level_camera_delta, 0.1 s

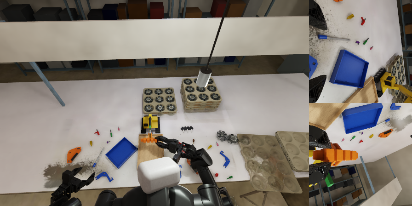R 11 1001 488, -88 22 43, -2 -91 42, 28. L -447 1075 307, 25 58 78, 95 1 -32, 92. Camera 1258, 0 77 64, 100 0 0

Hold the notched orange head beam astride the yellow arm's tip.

R500502504500500500472
